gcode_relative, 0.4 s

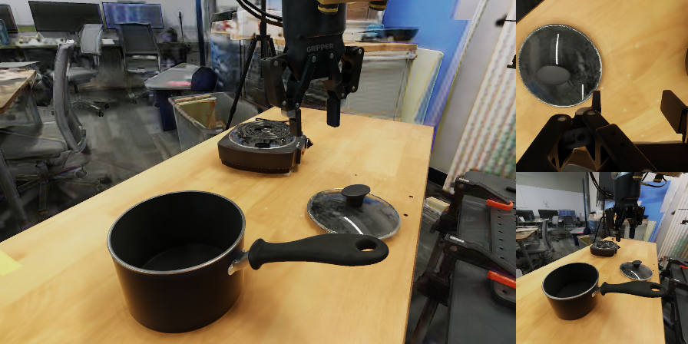R 415 214 201, -10 -4 -99, 47 88 -8, 60. Camera 245 587 331, 52 -73 -45, -81 -59 1

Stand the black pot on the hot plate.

G91 G1 X13.8 Y38.8 Z-18.4 A1.0 B-2.2 C-2.7 S55.0
